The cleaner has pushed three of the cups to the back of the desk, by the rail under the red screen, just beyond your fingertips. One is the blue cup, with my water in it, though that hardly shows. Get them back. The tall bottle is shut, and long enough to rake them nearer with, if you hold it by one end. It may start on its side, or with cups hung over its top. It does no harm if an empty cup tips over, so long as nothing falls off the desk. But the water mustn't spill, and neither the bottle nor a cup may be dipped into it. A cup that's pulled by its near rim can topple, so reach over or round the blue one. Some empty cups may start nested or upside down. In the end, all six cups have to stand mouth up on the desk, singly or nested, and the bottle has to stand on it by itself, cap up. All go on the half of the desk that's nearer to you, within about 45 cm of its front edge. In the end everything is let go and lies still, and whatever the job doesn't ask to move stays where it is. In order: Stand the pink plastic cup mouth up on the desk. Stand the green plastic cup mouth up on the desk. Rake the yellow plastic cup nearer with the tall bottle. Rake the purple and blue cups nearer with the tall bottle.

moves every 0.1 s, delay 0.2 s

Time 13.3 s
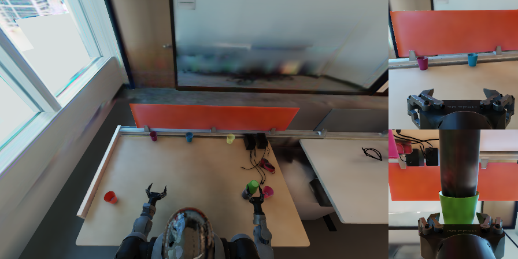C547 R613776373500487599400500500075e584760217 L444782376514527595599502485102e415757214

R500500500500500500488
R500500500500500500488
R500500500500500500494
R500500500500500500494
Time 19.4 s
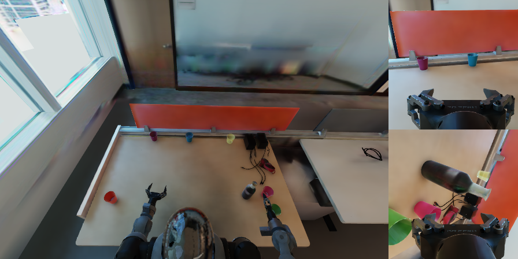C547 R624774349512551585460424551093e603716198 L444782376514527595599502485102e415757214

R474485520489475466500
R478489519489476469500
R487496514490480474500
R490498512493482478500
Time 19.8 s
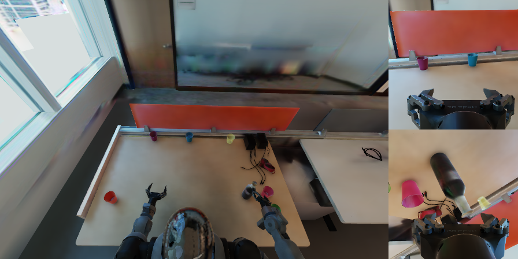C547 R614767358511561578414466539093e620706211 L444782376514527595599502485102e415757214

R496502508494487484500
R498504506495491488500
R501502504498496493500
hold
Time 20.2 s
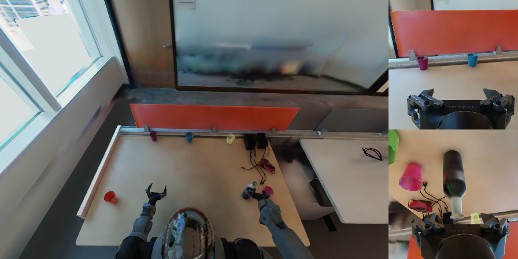C547 R611767362512567574402496519093e629701222 L444782376514527595599502485102e415757214

hold
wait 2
R502508509500500500494
R503515517500500500494
R504518517500500500488
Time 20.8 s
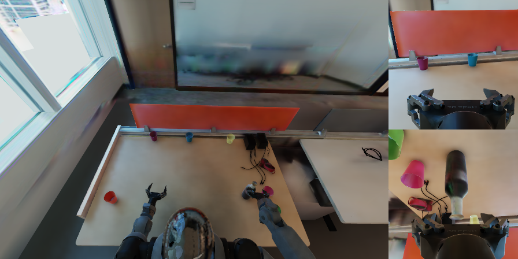C547 R611768363513567573402500517092e631700225 L444782376514527595599502485102e415757214

R504516516500500500488
R503513512499500500488
R502510510500500500488
R501505506500501500488
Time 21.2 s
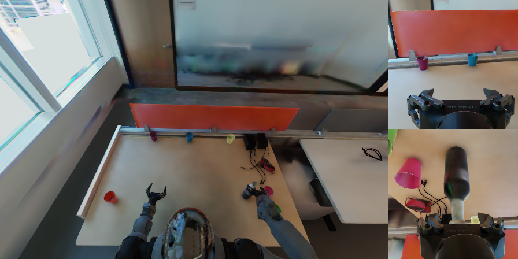C547 R613774370513567573401500517079e635699234 L444782376514527595599502485102e415757214

R501502502499500500488
R500500501500500500488
R501500500500500500489
R500500500500500500493
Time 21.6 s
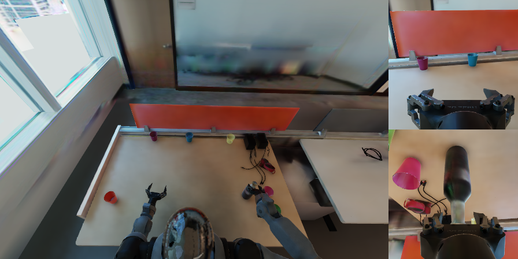C547 R613776372513567573402501517063e637699238 L444782376514527595599502485102e415757214

hold
hold
hold
R500500500500500500460
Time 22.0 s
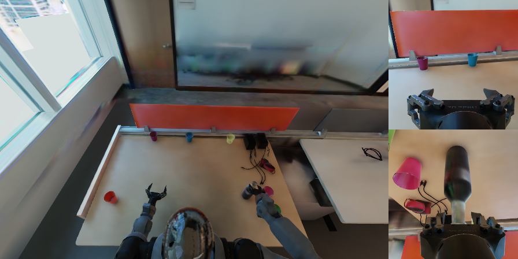C547 R613776372513567573402501518055e637699238 L444782376514527595599502485102e415757214

R500500500500500500460
R500500500500500500460
R500500500500500500472
R500500500500500500472
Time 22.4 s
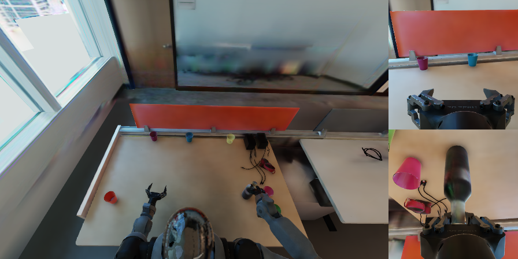C547 R613776372513567573402501518029e637699238 L444782376514527595599502485102e415757214

R500500500500500500472
R501495501502504506490
R501490501504508512490
R505486505505512517490
R509484509506515519490
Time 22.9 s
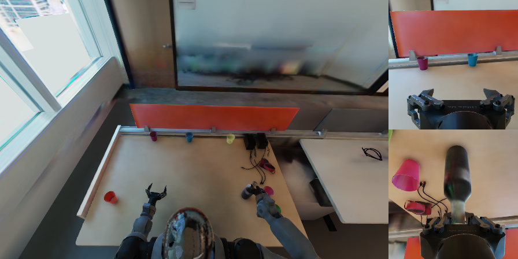C547 R613776371512567573403494522029e636700237 L444782376514527595599502485102e415757214

R514485515507516519490
R517489517506517520490
R518494520506517520490
R518496524506518519490
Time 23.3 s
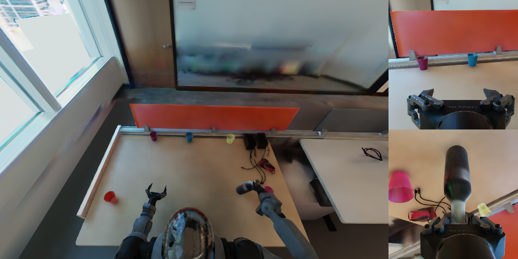C547 R616772375509565576415465540029e635703235 L444782376514527595599502485102e415757214

R517500527505518519490
R516502530505517518490
R516504534506518517490
R515506537506518518490
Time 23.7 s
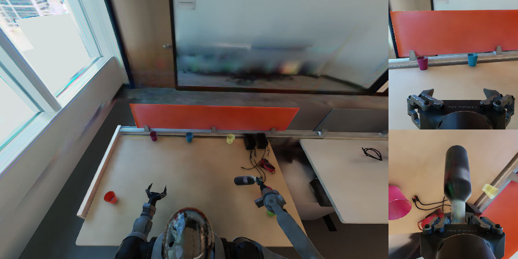C547 R623773383511562577443440557029e637703241 L444782376514527595599502485102e415757214

R512509540505518517490
R513510542505519516490
R510510545506519515490
R510512547506519515490
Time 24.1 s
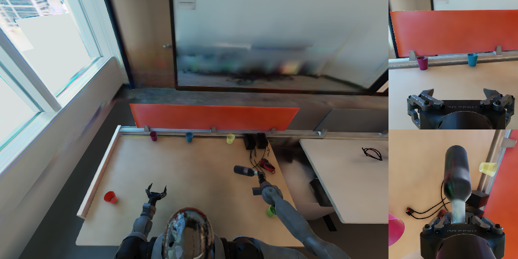C547 R629778397516560578481424563029e641698259 L444782376514527595599502485102e415757214

R506514549505518514490
R505514550505519514490
R501512553506520514490e479499565
R500512554506520513490e475505562
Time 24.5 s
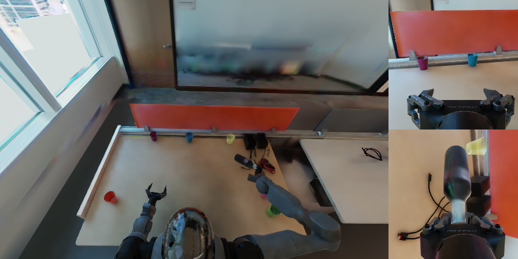C547 R632785415525560576519420557029e639690287 L444782376514527595599502485102e415757214

R498510551506518511490
R497508548506517511490
R497508543505516510490
R496507540505515509490e469507541
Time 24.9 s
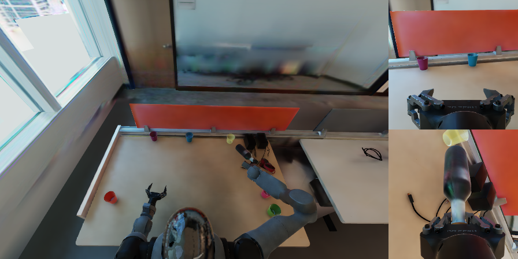C547 R632792434534561571550424541028e630693310 L444782376514527595599502485102e415757214

R496505535505513508490e468502538
R496502533504511506490
R498502528503510505490
R497504522502509505490
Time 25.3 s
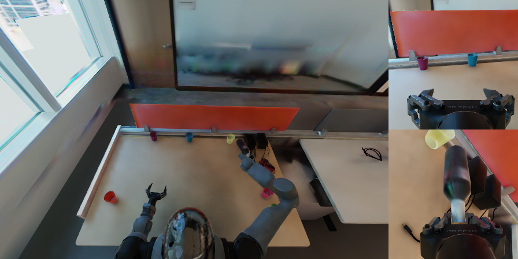C547 R630798447540564566568431526028e619697326 L444782376514527595599502485102e415757214

R496504517502508504490e476500520
R497503514502506503490e477496519
R500496512
R503492508
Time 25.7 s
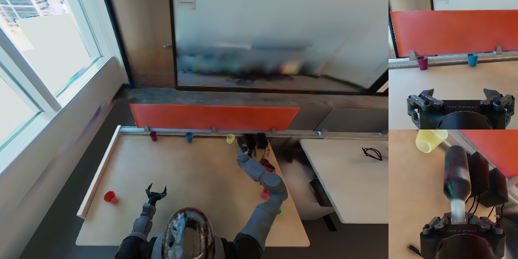C547 R627803453542567561576437516028e611700334 L444782376514527595599502485102e415757214

R503493505
R501494505
R501494505
R501494505
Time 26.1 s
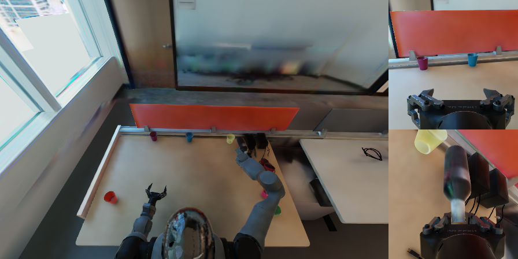C547 R627803455543566561576437515028e608700336 L444782376514527595599502485102e415757214

R500495503
R500496502
R500498501
hold
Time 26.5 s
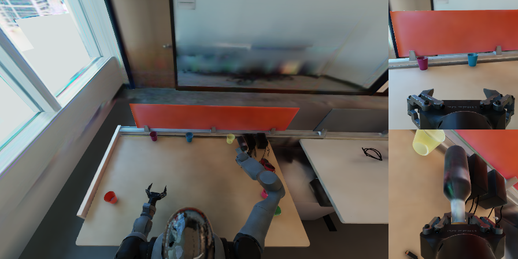C547 R628802455543566562576436514028e608700336 L444782376514527595599502485102e415757214

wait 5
R503506509500499500490
R505513517500497500490
R505517521500495500490
R505518522499494500490e473516515
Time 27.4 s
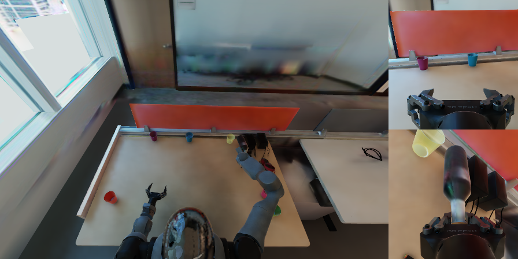C547 R628803458542565563576437515028e606701337 L444782376514527595599502485102e415757214

R499512517499495500490e475510513
R493505513500495498490
R495503514501491499490
R501503515500486500490
